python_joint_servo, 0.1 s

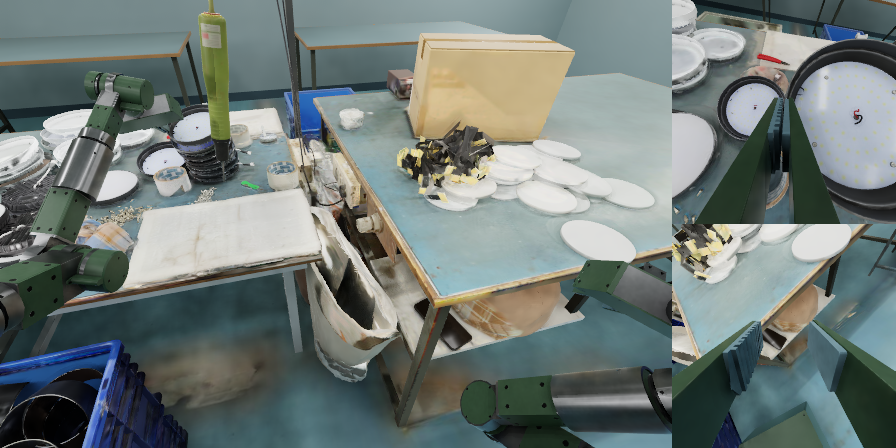R joints 138 -109 -57 -150 -34 132 -30, 458 -413 112, 70 -15 -70, -44 -86 -26, 41. L joints -154 -88 97 -55 3 67 -23, 966 471 169, 79 11 -60, 25 -96 15, 2. Torso joints 569. Base. Head 0 40. Camera 135 1 522, 77 0 -64, 1 -100 0
right.servo_j([2.415, -1.901, -0.988, -2.621, -0.588, 2.299, -0.526])
right.gripper.move(0.041)
left.servo_j([-2.689, -1.533, 1.691, -0.965, 0.055, 1.171, -0.402])
left.gripper.move(0.002)
torso.move(0.569)
base.move(0.000, 0.000, 0.000)
head.move(0.000, 0.699)

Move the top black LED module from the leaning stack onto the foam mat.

right.gripper.move(0.040)
left.servo_j([-2.696, -1.531, 1.691, -0.984, 0.051, 1.197, -0.397])
left.gripper.move(0.000)
